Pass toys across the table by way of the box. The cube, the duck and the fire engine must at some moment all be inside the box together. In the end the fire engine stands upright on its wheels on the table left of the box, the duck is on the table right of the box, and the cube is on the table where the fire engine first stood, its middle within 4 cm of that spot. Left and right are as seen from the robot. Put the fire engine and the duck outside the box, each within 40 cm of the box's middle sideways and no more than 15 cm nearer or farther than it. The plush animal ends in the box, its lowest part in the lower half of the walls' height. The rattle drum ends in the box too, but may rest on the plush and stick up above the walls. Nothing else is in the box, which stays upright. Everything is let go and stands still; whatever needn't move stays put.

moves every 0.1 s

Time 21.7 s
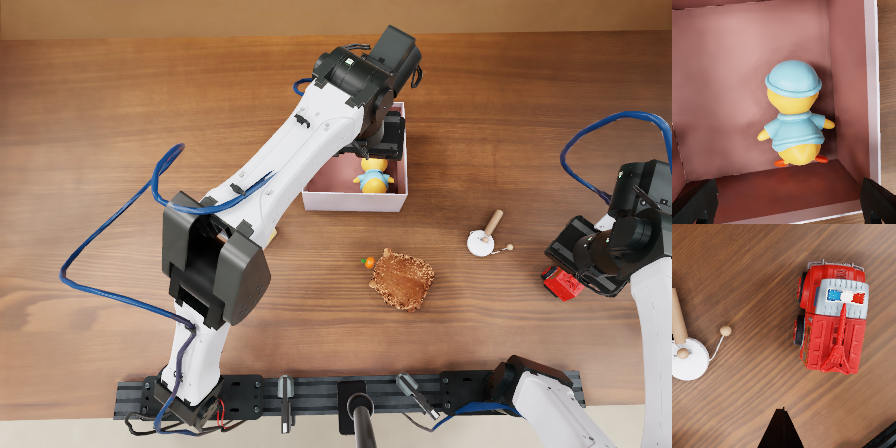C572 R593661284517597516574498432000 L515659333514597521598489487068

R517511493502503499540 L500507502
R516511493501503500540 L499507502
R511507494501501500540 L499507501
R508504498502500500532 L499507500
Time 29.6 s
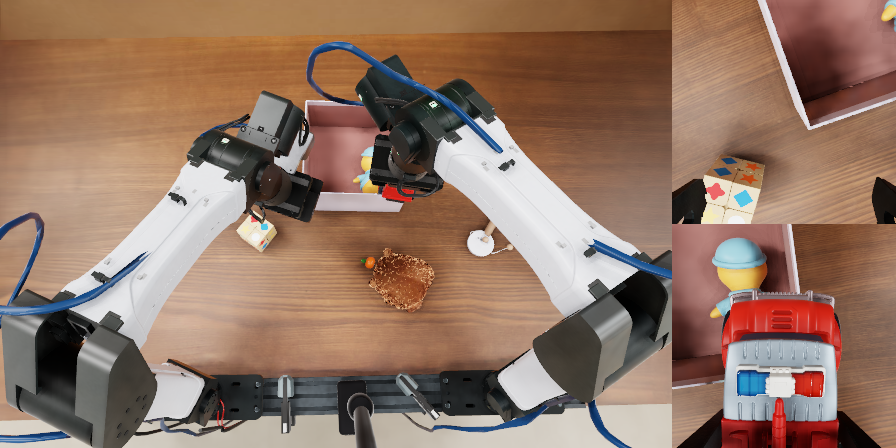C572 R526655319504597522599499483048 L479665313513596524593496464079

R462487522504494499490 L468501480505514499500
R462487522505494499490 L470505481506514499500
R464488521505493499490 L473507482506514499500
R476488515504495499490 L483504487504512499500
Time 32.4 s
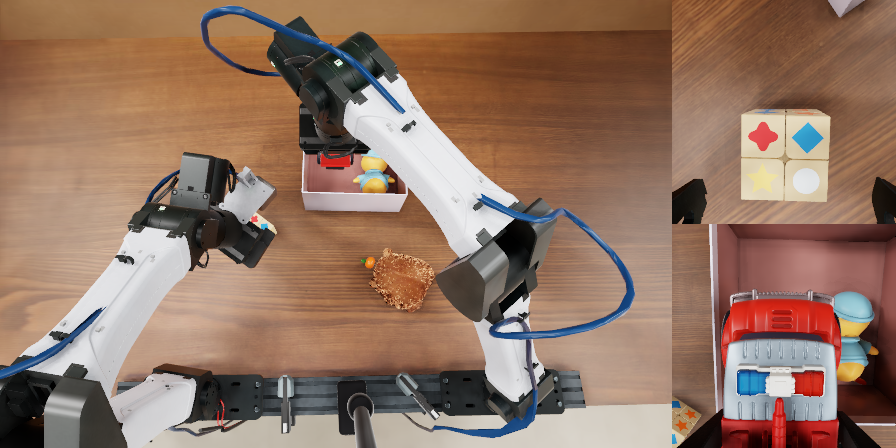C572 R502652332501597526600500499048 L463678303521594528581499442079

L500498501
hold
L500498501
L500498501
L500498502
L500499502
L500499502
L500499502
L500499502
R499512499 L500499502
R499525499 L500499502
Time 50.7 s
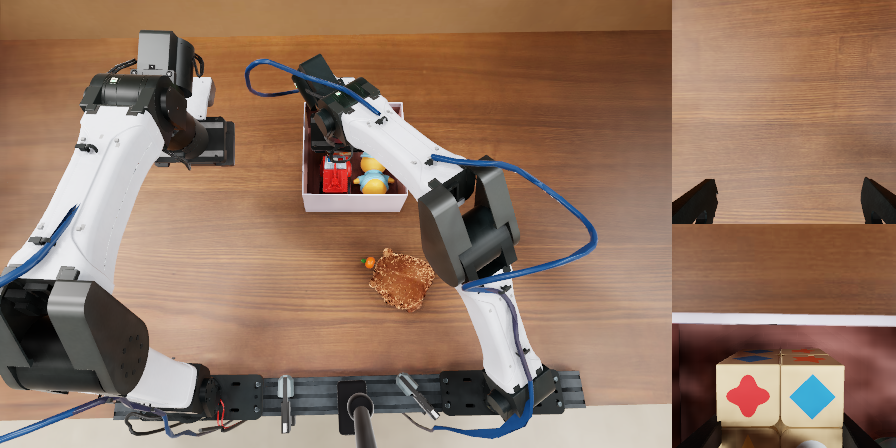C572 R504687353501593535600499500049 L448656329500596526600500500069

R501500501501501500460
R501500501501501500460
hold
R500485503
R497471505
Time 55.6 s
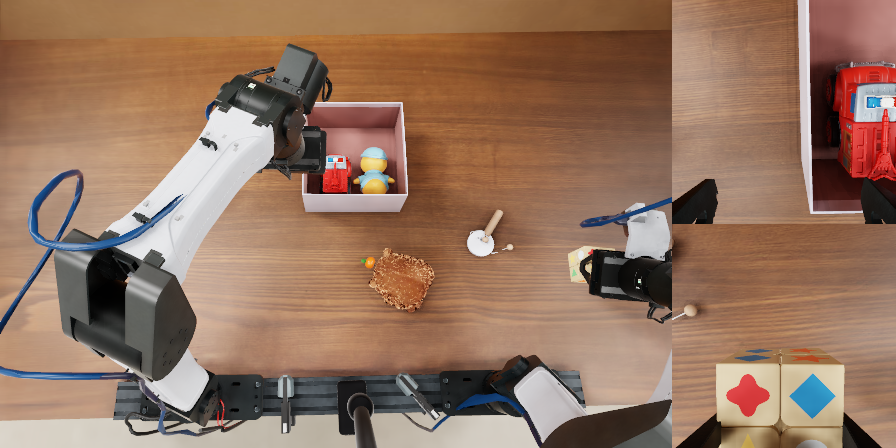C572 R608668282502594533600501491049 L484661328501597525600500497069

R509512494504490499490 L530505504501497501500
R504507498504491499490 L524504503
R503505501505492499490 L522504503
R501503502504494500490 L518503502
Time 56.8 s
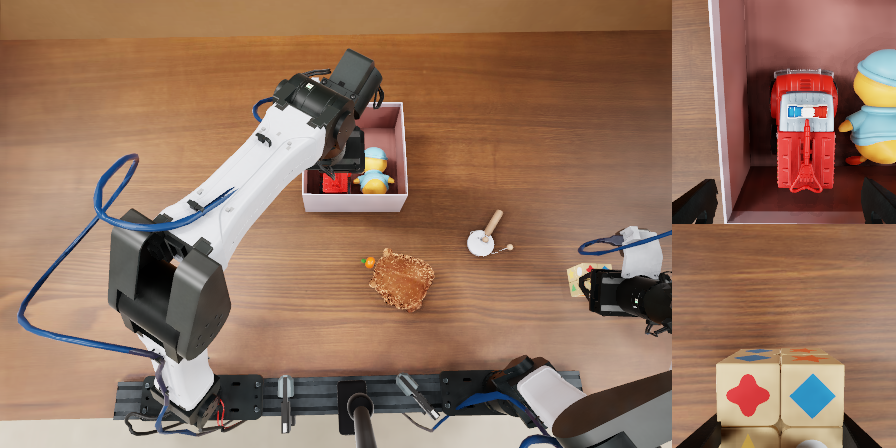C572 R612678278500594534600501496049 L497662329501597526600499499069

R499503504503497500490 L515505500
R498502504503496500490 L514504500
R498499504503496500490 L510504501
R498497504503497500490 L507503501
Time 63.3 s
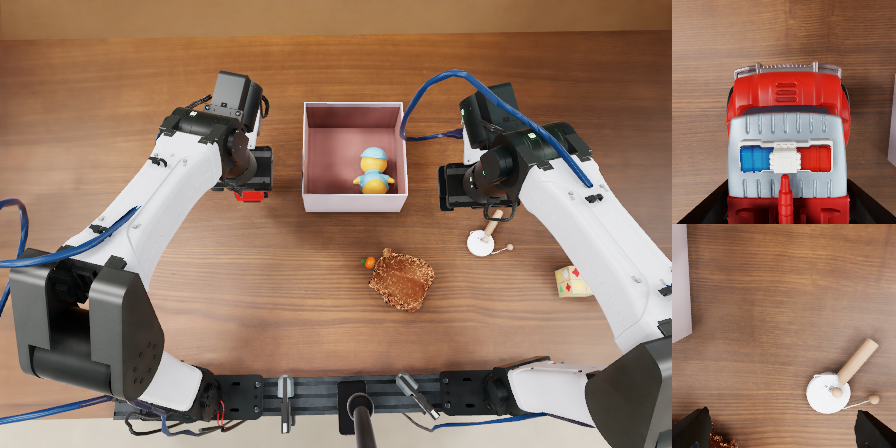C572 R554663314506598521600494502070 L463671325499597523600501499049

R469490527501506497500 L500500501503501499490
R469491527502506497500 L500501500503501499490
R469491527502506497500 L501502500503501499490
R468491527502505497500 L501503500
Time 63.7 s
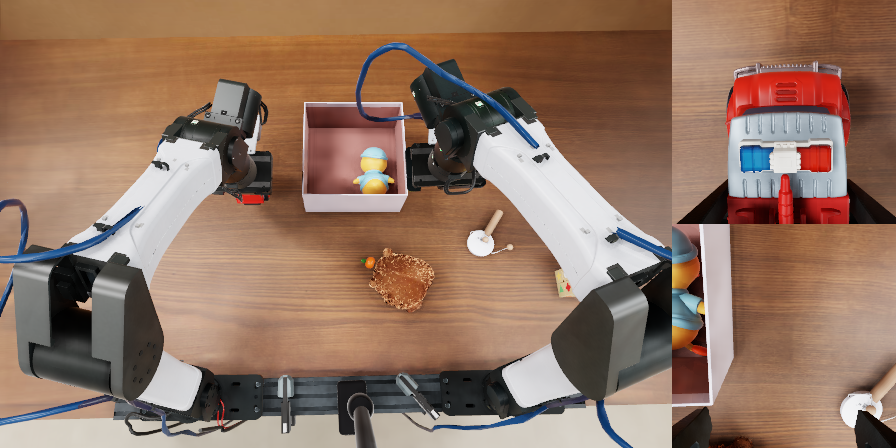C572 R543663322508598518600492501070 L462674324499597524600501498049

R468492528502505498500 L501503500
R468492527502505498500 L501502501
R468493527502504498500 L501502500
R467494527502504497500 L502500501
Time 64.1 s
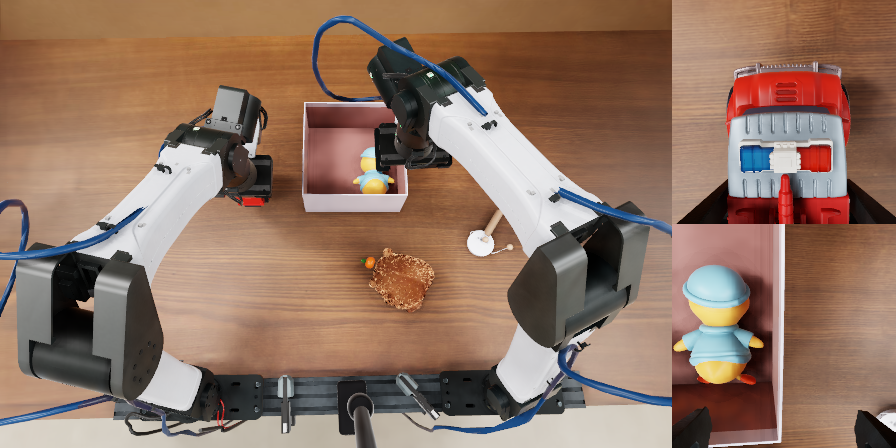C572 R531663330509598517600490500070 L462676324500597525600501498049

R469495525502504497500 L502498500
R478495519502504498500 L502496501
R485494515503504498500 L502496501
R489493513503503498500 L502496501
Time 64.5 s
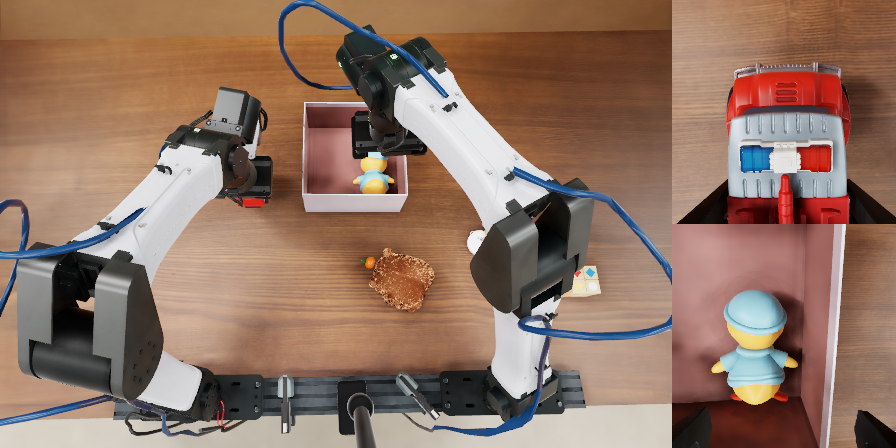C572 R524664335511598515599489499070 L462677324500597525600501498049

R489493513503503498500 L502496501
R489495511502502498500 L502496501
R490496510502502498500 L502496501
R490496509503502498500 L502496501
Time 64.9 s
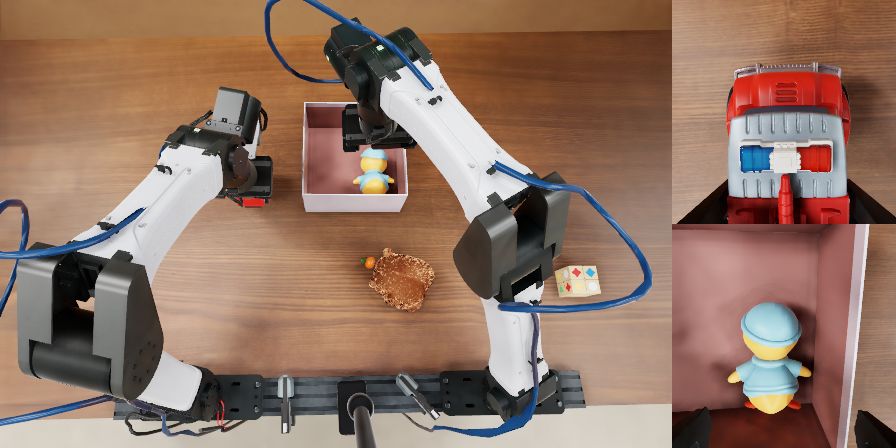C572 R520664338511598515599489499070 L462677324500597525600501498049

R493496507503502499500 L502496501
R494496507503502498500 L502496501
R494496507502502498500 L501496501
R494497507502502498500 L501497501
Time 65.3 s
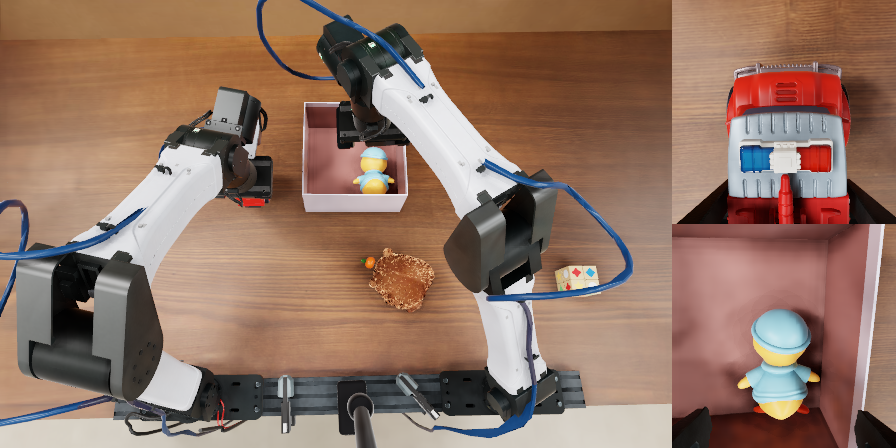C572 R518664339511598514599489498070 L462676324500597525600501498049

R494499507502502498500 L501497501
R494500506502502498500
R496498505502501498500
R498497504502501498500
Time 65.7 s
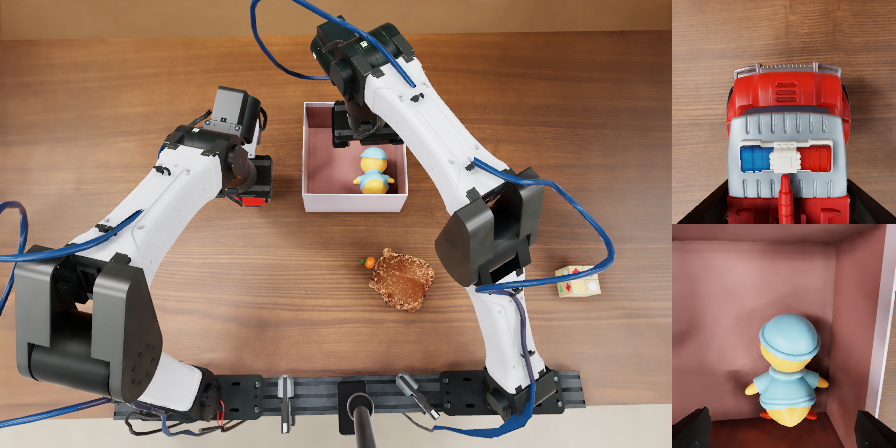C572 R517665340512598514599488498070 L462676324500597526600500498049

R500495503503501499500
R500495503503501499500
R501495501502501498500
R501495501502501498500
R500495501
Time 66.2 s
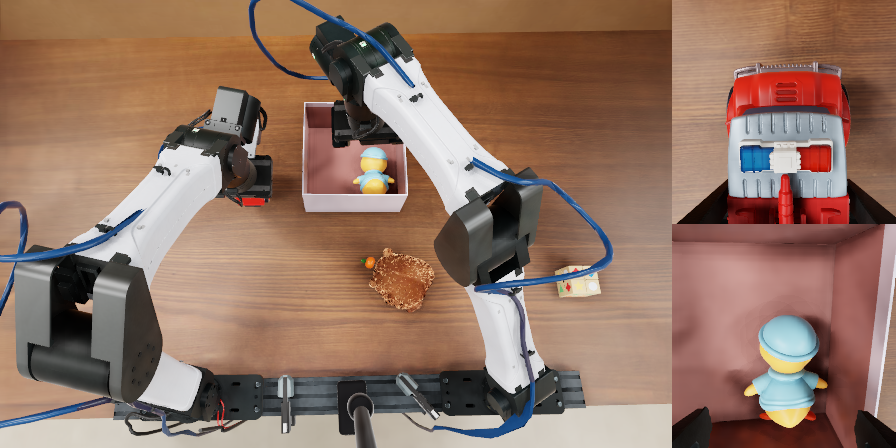C572 R517665340512598514599488498070 L462676324500597526600500498049

R499495502
R500496502
R500498501
hold
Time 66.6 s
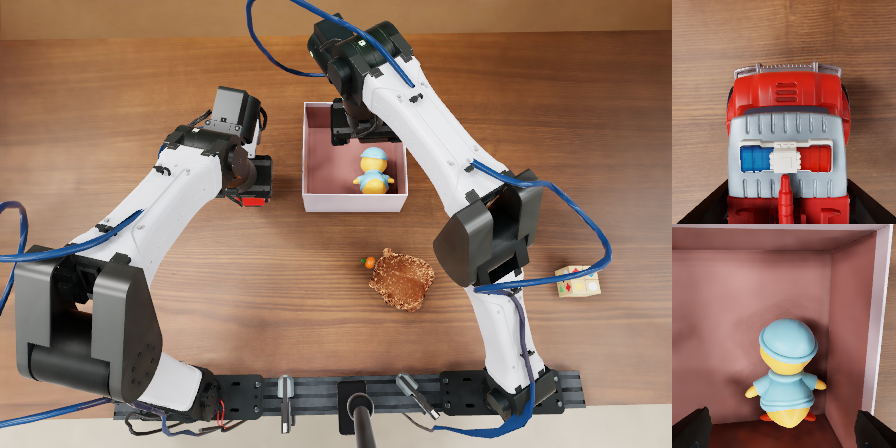C572 R517664341513598516599487497070 L462676324500597526600500498049

hold
hold
R504511495500501494500 L500505501
R508522491499501489500 L500511501
R509536490498501488500 L500518500
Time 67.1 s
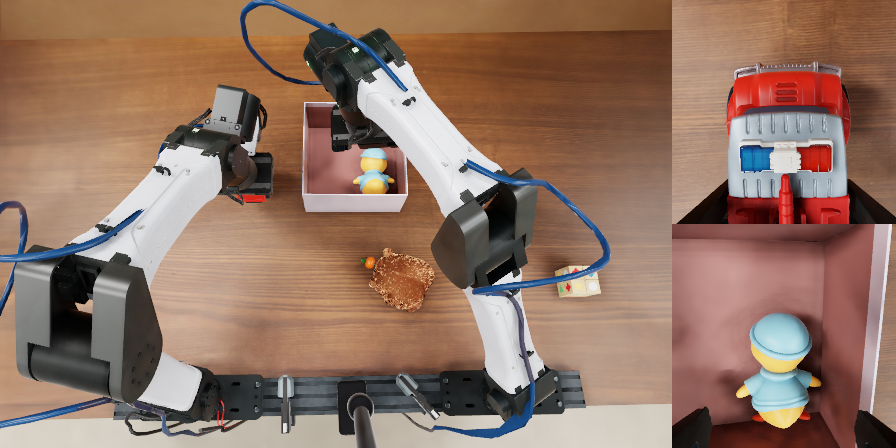C572 R517666339518597515598482497070 L463676326501596528600500498049

R507541495500501491500 L499527494497500501490
R510544495500502494500 L498530491495500501490
R513544492499501496500 L498530490494500502490
R514538489499501497500 L498526491494500502490
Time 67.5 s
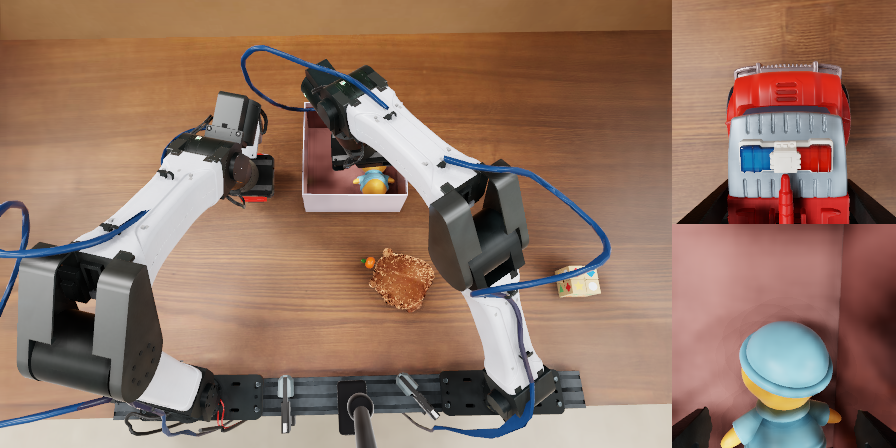C572 R519683338525596515597475497070 L463678327501595531600499498049

R514529489 L497524490493500502490
R511512493 L497522491494500502490
R508498497 L498522491494500502490
R505490501503500502500 L498522491494500502490
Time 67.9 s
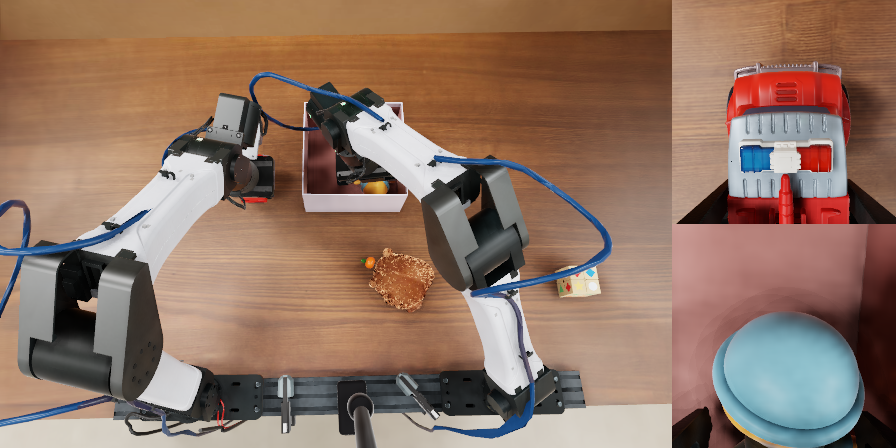C572 R521691335527595513596473497070 L463679327501595531600499498049

R504490501503500502500 L497521491494500502490
R503490501 L498517492495500501490
R503490500 L499509496
R503491501 L500504499499500500532
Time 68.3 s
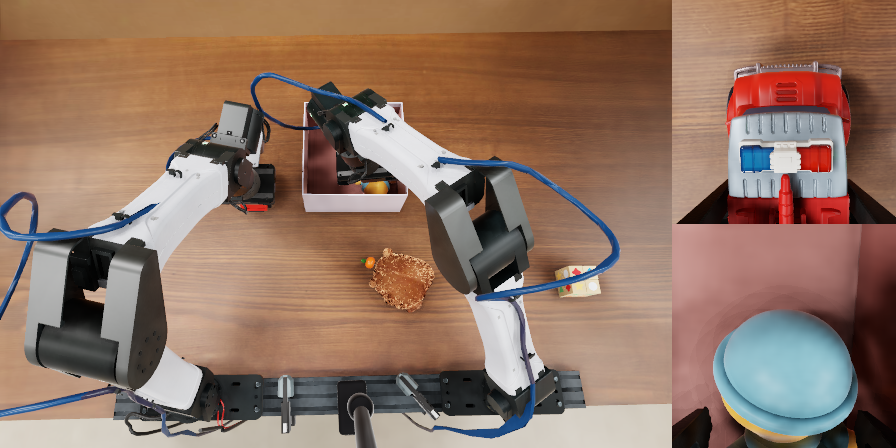C572 R521690335526595514597474497070 L462684325500596527600500498051

R502494501 L500502500500500500532
R502498501500500500460 L500501500499500500526
R502502500499500500460 L499502499
R502502500499500500460 L500487502
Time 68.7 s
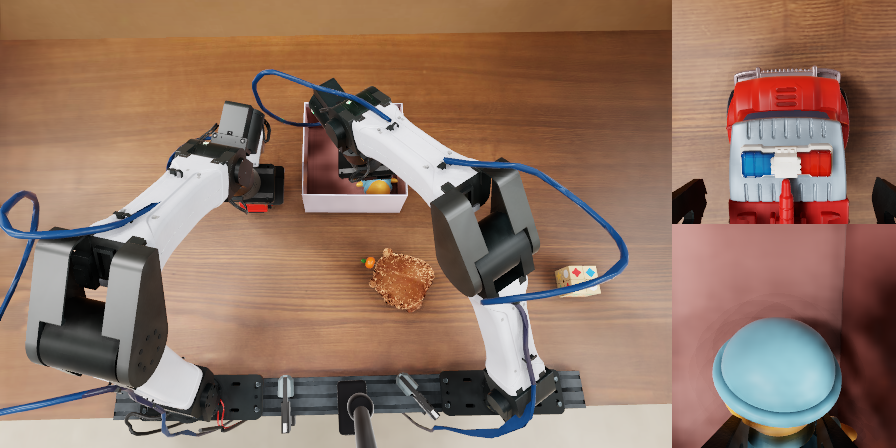C572 R522688336526595516597475496034 L462684325500596527600500498079

R500503499499500500467 L501471506
R500503499499500500469 L503466513
R500503499499500500470 L503456517507500499500
R500503499499500500470 L500452509505500499500
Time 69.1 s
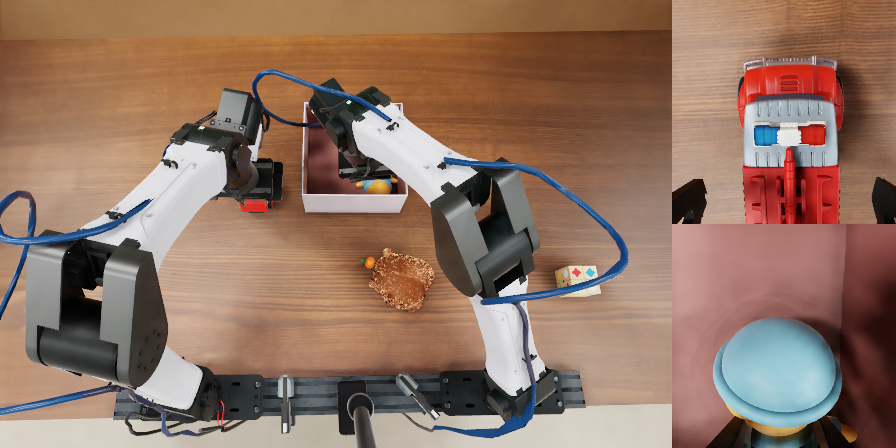C572 R522688336526595516597475496031 L462679323499598520600502498079

R500503499 L499444508506500499500
R496491507 L490446504509500498500
R493479515 L481453496510500498500
R491481518 L482467494508500498500
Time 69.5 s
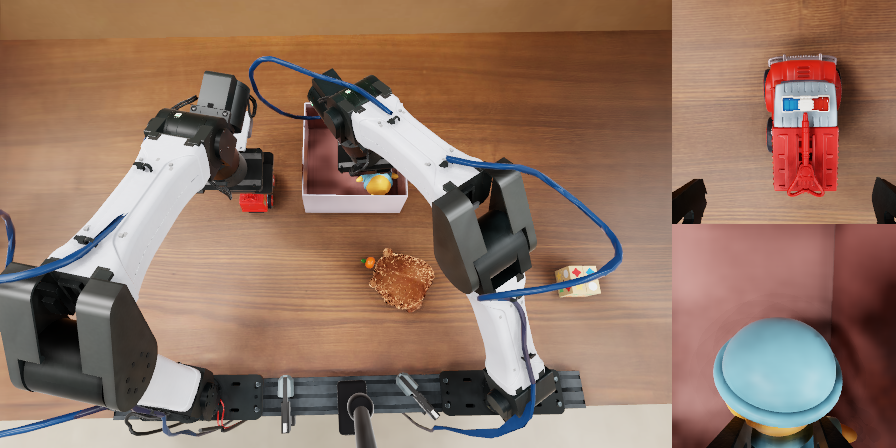C572 R521683338526595516597475496031 L459667322499597523600501499079

R492478514 L486479493505501499500
R497475504 L492491491
R496466504 L491494491
R495475506 L493491493
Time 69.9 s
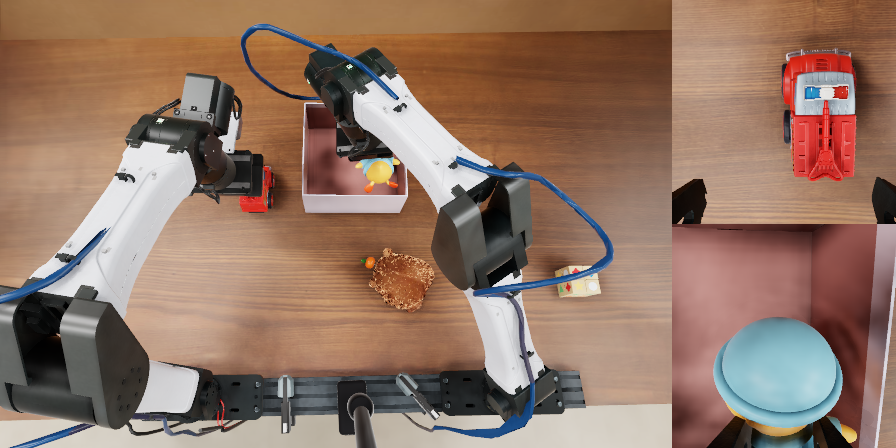C572 R521674339526595515597474496030 L456666321499597524600501499079

R495475507504499502490 L493489494503501499500
R497473503504499502490 L493489494503501499500
R497461503507499504490 L492490493
R496465504508500504490 L494490495
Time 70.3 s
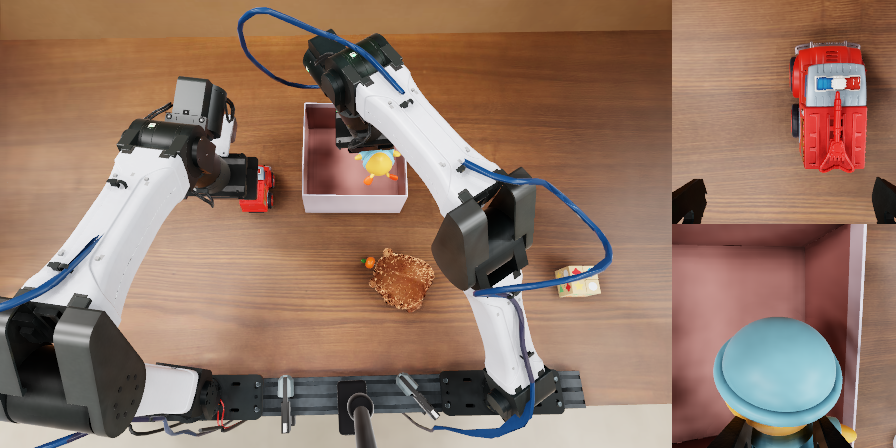C572 R520666340524595518597476495030 L454666319499597524600501499079

R506461501507500504490 L493490494
R514457497507500503490 L491490494503501499500
R527463496504500501490 L488490492503501499500
R536473494501499499490 L488490492503501499500
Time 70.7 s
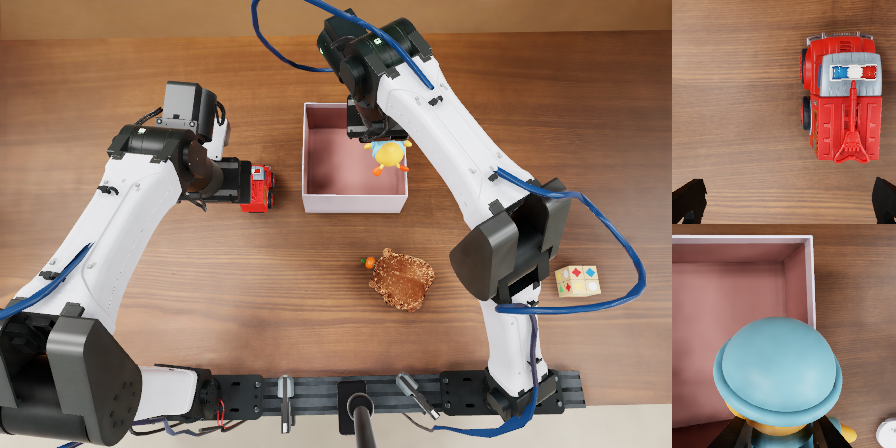C572 R525656339522595522598479493030 L451666317499597524600501499079

R541488494497499497490 L490490493503501499500
R542496495495498497490 L491490493503501499500
R540499498495497497490 L494490495503501499500
R539498500495497498490 L497491497503501499500
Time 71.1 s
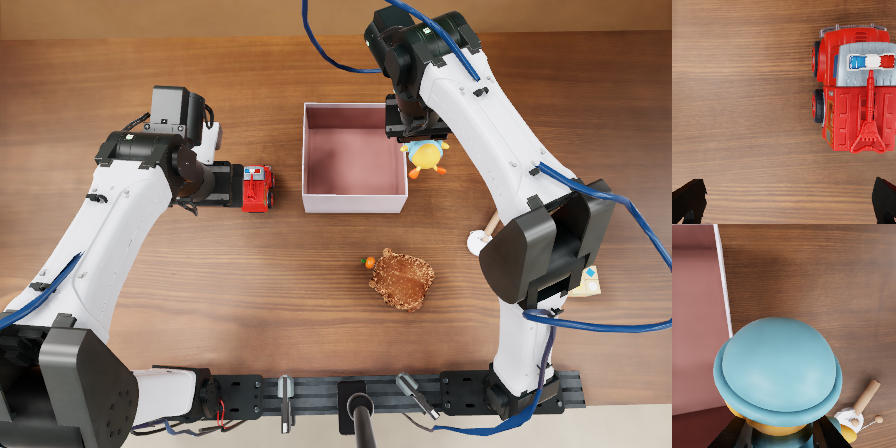C572 R541656338526595515597475493030 L449665316499597524600501499079

R537500503498497500490 L499491498503501499500
R536502503500497500490 L499491498
R534506502500496501490 L499491498503501499500
R532509502500496501490 L499491498
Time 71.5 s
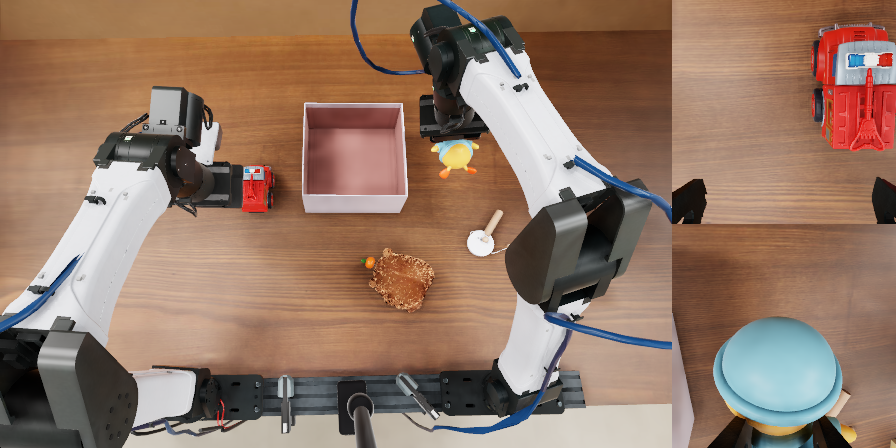C572 R554660339526596514597475493030 L449665316499597525600501499079

R529516502500496501490 L499492499
R526520501500496500490 L499496499
R520525499500496500490
R514524499500497500490
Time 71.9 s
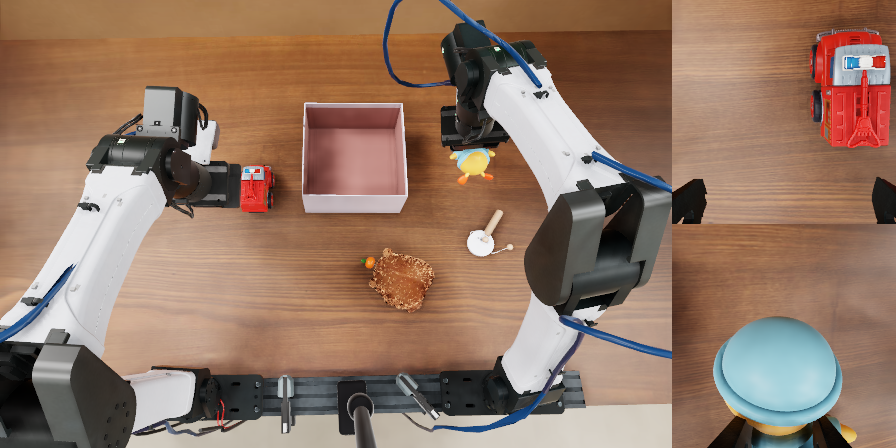C572 R564669340526596514597475494030 L449663316500596527600500498079

R508516499
R504509500
R502507502
R501508501
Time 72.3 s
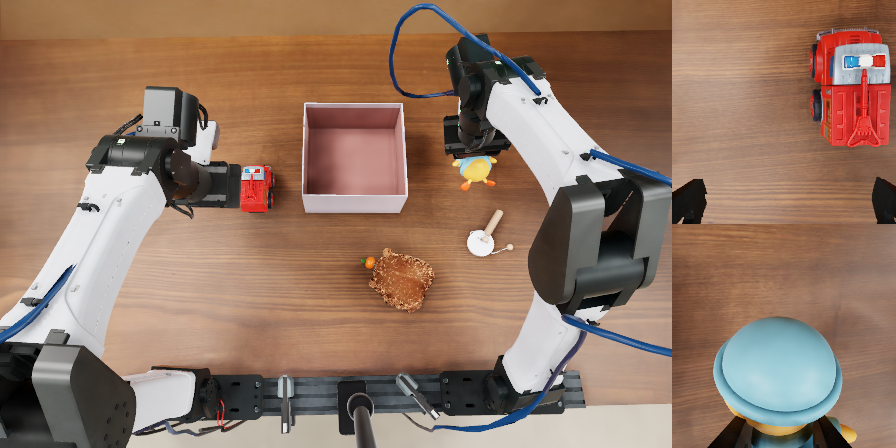C572 R566674339526596514597474495030 L449663316500596527600500498079

R501508501
R500509500
R499509501
R499506500
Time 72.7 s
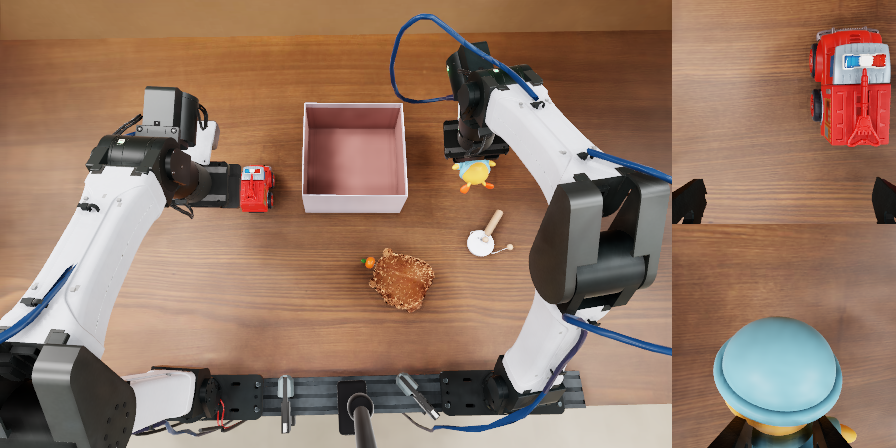C572 R566678339526596514597475496030 L449663315500596527600500498079

R499506501
R499507501
R499508501
R499509500
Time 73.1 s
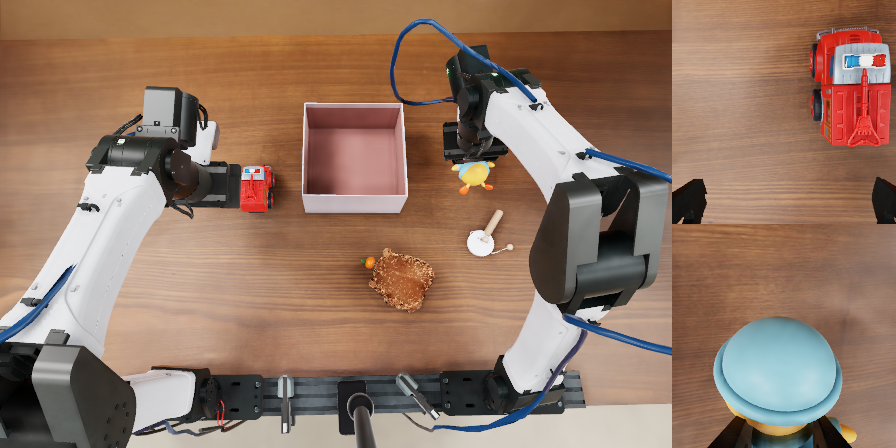C572 R567679339526595515597475496030 L449663315500596527600500498079

R499510500
R499509500
R498507500
R498505501
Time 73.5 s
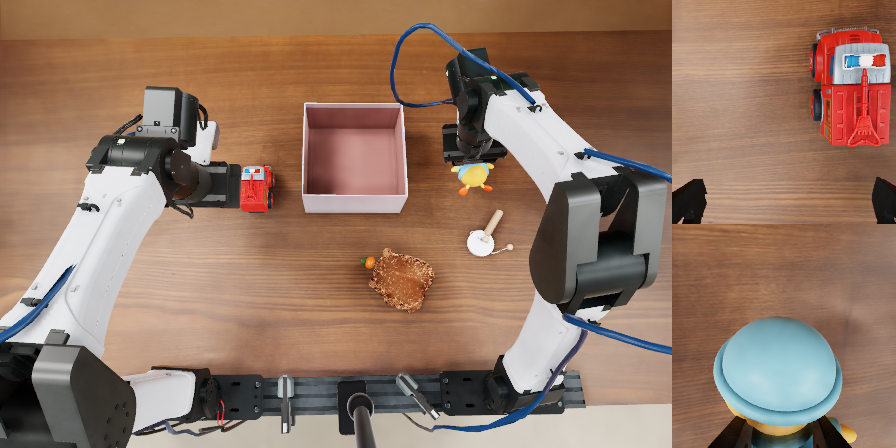C572 R567680339526595515597475495030 L449663315500596527600500498079

R498505501
R498505501
R498505501
R498505501
R499505500
R499504500
R499502500
hold
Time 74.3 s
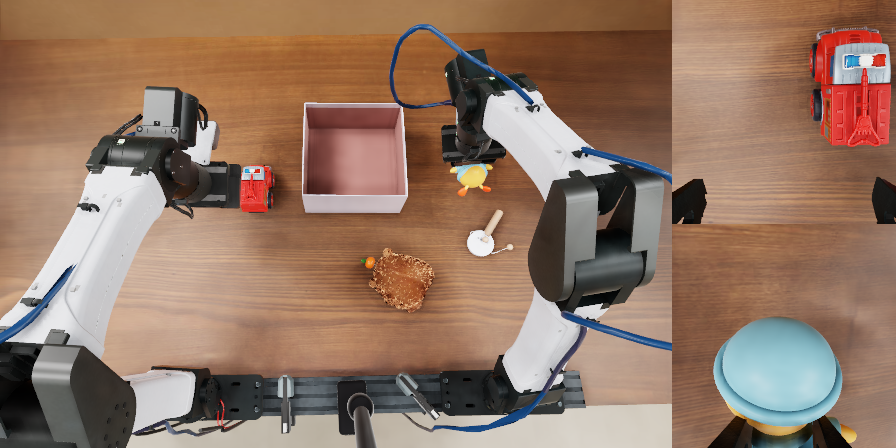C572 R566681339525596515597475496030 L449663315500596527600500498079

hold
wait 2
R500506500
R500512500
R500518498
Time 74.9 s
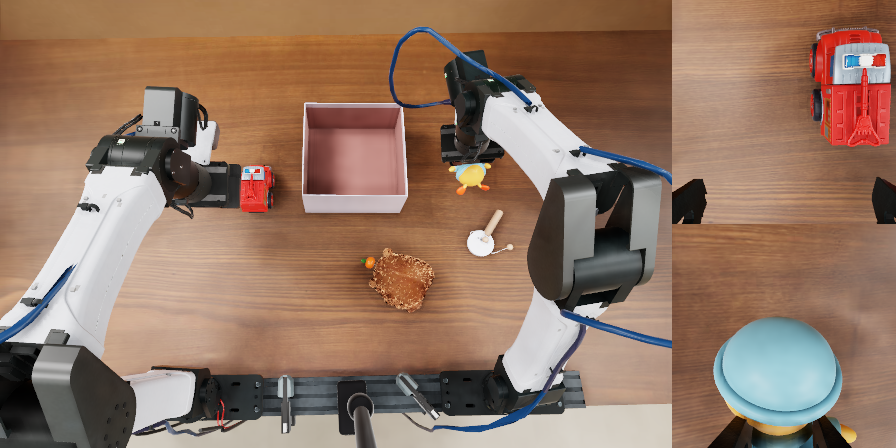C572 R566683341525595516597476496030 L449663315500596527600500498079

R501522496
R501520496
R501516496
R500509496
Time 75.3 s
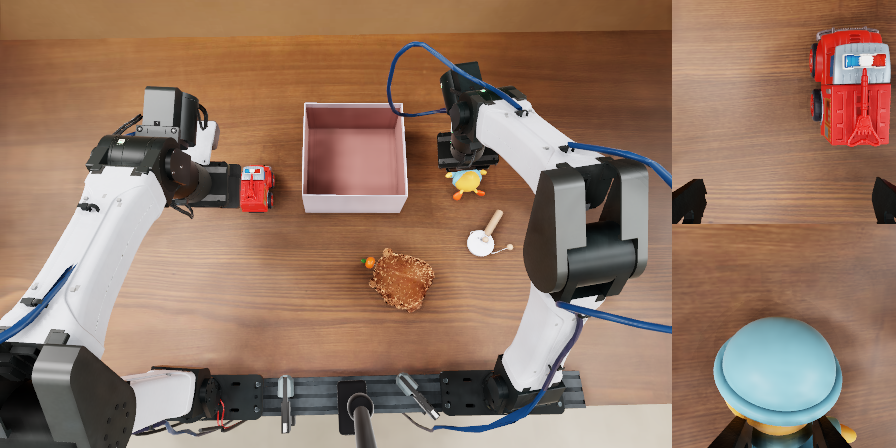C572 R566689340525596515597475496030 L449663315500596527600500498079

R500505497
R500503497
R501503497
R501503497
R500503497
R500503497
R501503497
R501503497499500500540
R501503497499500500540
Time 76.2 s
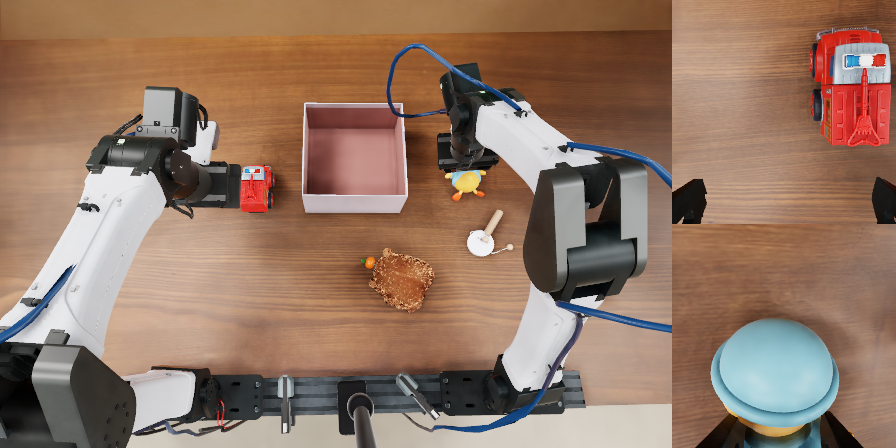C572 R567690340525596515597475496052 L449663315500596527600500498079

R500503496499500500540
R499499500500500500520
R499496502501500501513
R500495503501500501505
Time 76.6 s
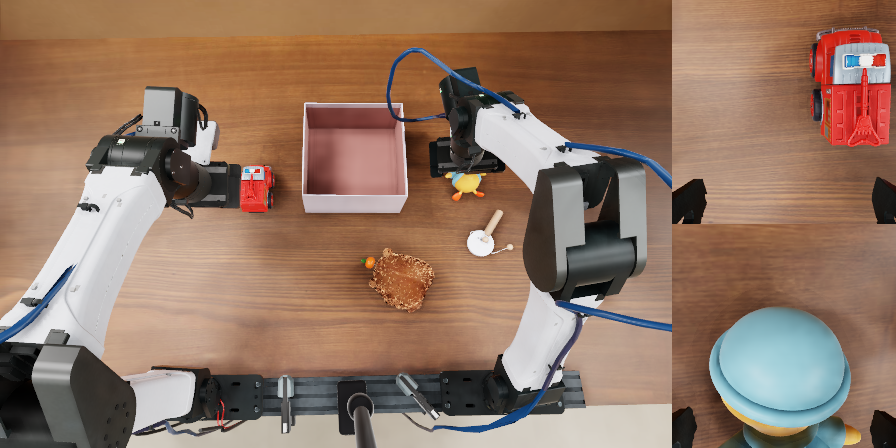C572 R567691339525596514597475496085 L449663315500596527600500498080

R499480507
R499464512
R499446511504502501500
R500437509507505503500
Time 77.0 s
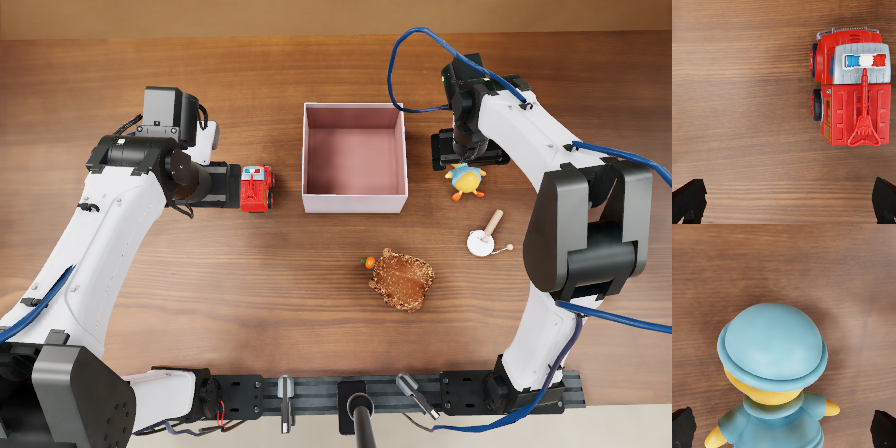C572 R566685339525596511597475497085 L449663315500596527600500498080

R504447491508510505500
R506453483512516507500
R510465471511520508500
R511479462508521508500
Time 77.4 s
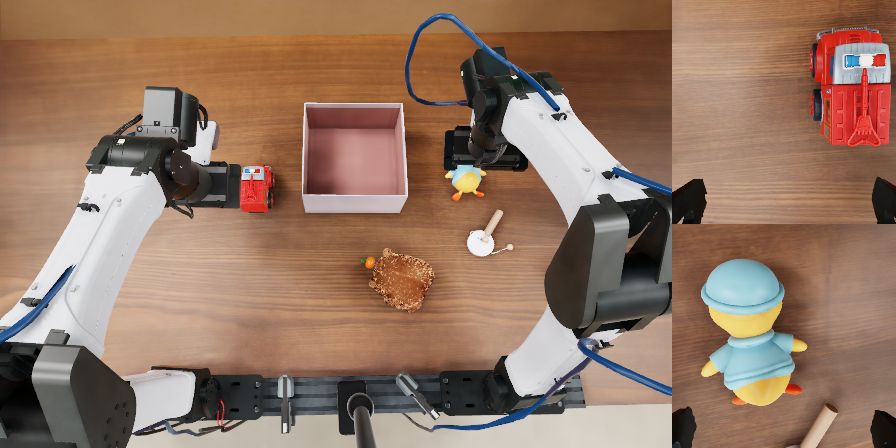C572 R568673332522597512597479487085 L449663315500596527600500498080

R511488461508522508460
R510490462510522508460
R510491464511522507479
R510492467510520506500
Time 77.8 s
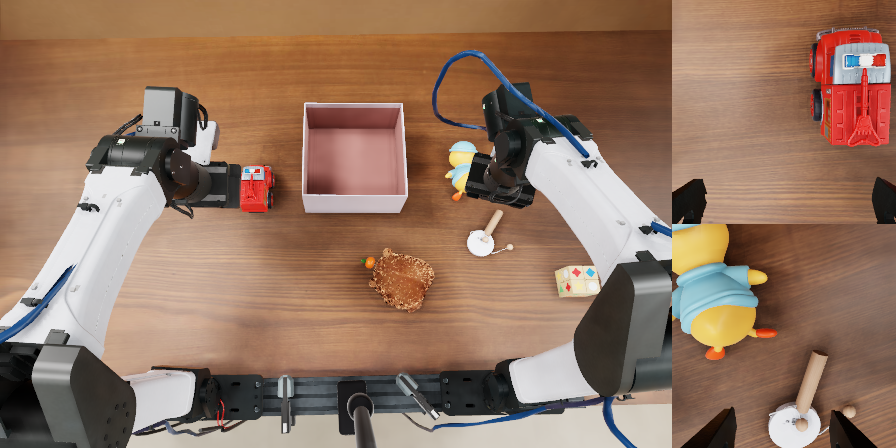C572 R572674317519597514593487465046 L449663315500596527600500498080

R507493477508516505500
R505494484507513504500
R504496488507512504500
R504496489506511503500
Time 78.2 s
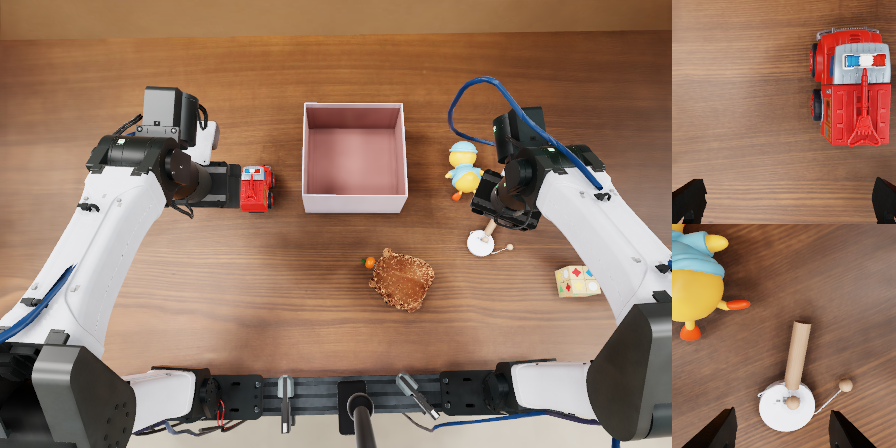C572 R573675310517597515589491455045 L449663315500596527600500498080

R504496491506510503500
R504497493506509503500
R504498493506508502500
R503496496505507502500
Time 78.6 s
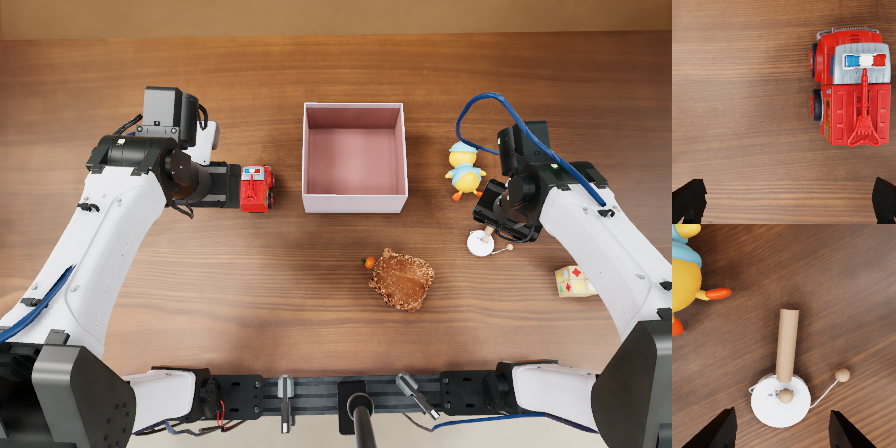C572 R574677307517597516586494450045 L449663315500596527600500498080

R502496498505506502500
R503496499506506502500
R502497498505506501500
R502498499505507501500
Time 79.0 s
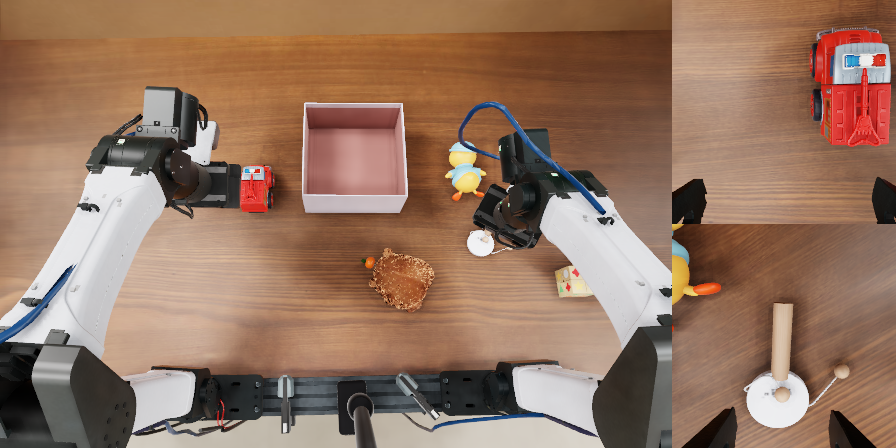C572 R575678305516597517584495447045 L449663315500596527600500498080

R502499501505507501500
R502497501505506501500
R502495501504505501500
R502493502504504501500
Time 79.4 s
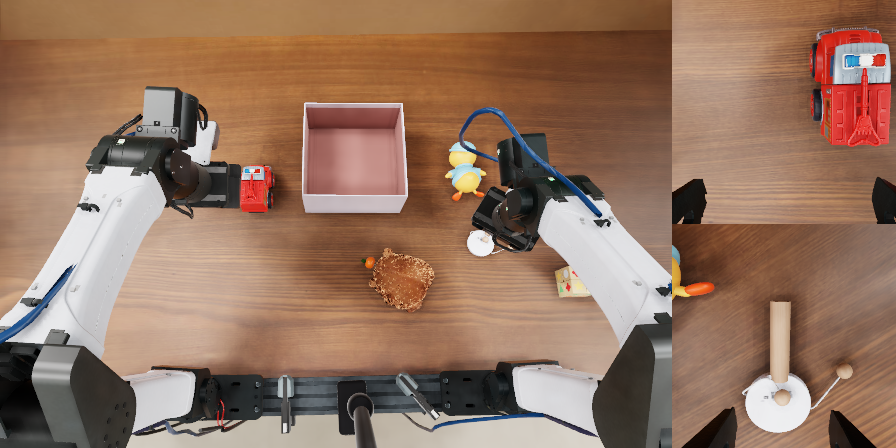C572 R575680305516597518583496444045 L449663315500596527600500498080

R502492503504503501500
R502492503504503501500
R501492503504503500500
R501493502504502500500
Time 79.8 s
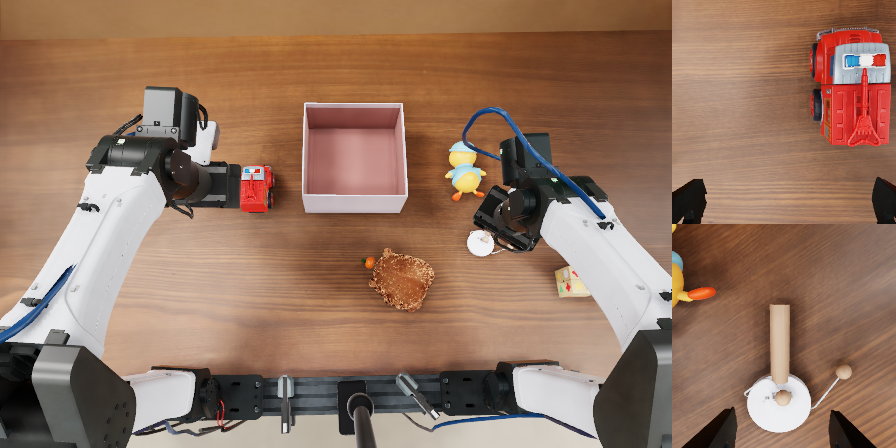C572 R575679305516597519582498443045 L449663315500596527600500498080

R501496501
hold
hold
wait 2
R504509505
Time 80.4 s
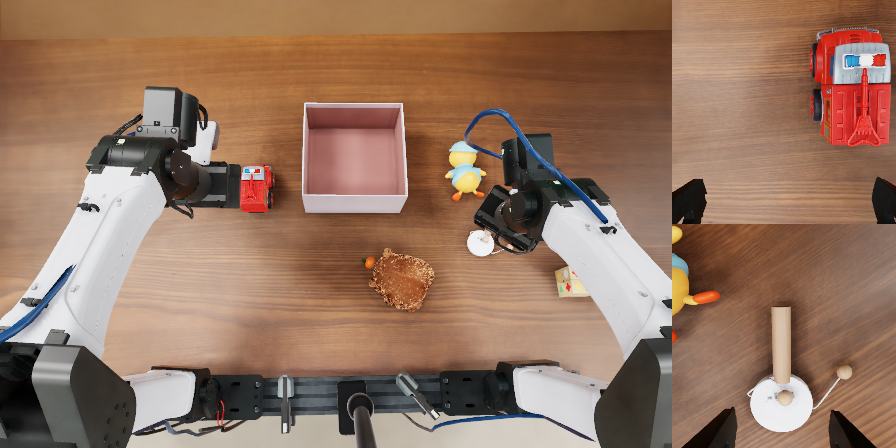C572 R575678305516596521581499442045 L449663315500596527600500498080

R508518510
R507531506498498500500
R504541499495496500500
R501541495494495500500
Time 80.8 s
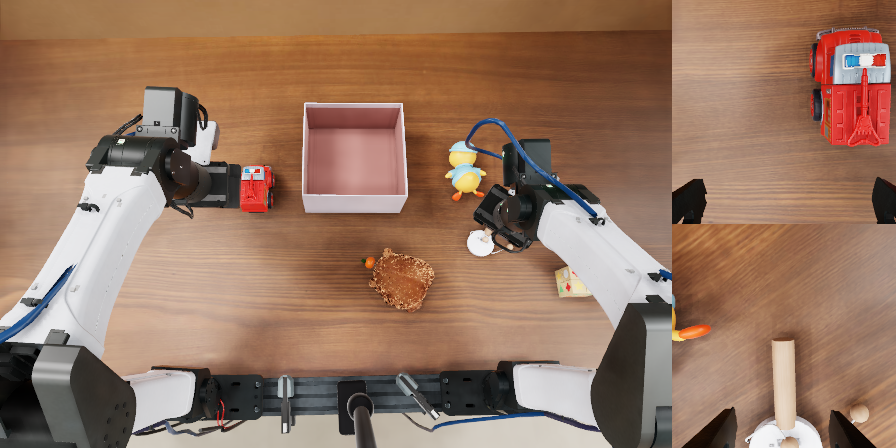C572 R577685309517595525580502440045 L449663315500596527600500498080

R499537495495496500500
R498525495496496500500
R498515495496497500500
R498508497497497500500
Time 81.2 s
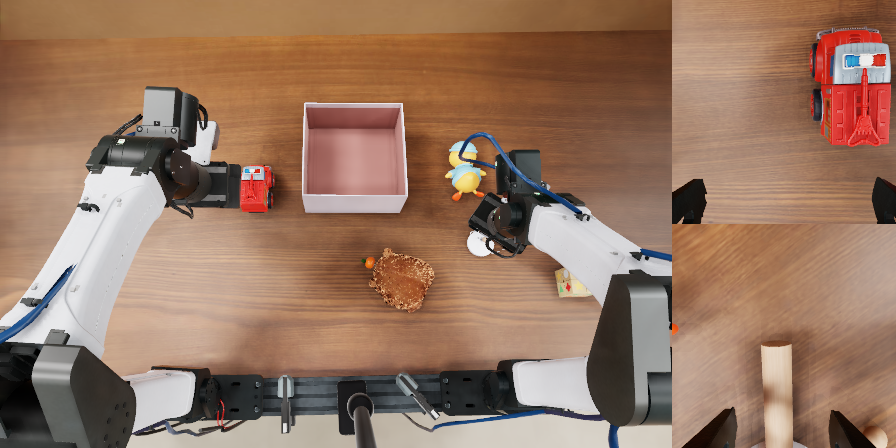C572 R578693308517596523581500441045 L449663315500596527600500498080

R498506498497497500500
R498507498497497500500
R498507497497497500500
R498505498497497500500
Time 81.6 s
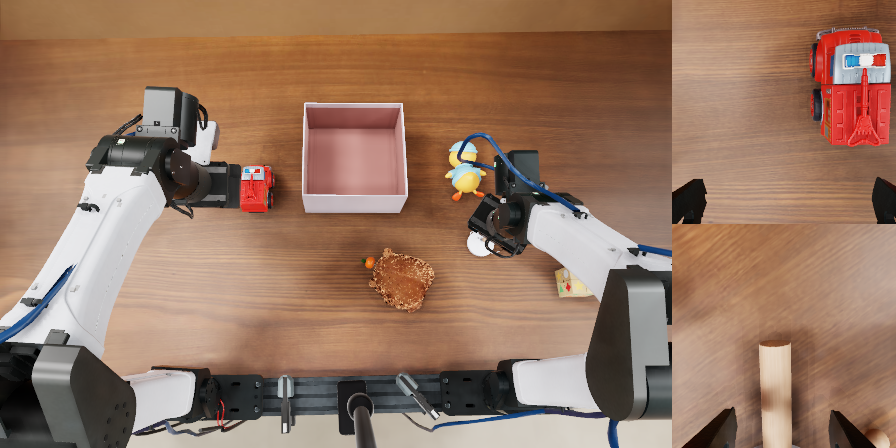C572 R578694308517596522581499442045 L449663315500596527600500498080

R498503499
R498501500499499501460
R499500501500499501460
R499500501500500500478
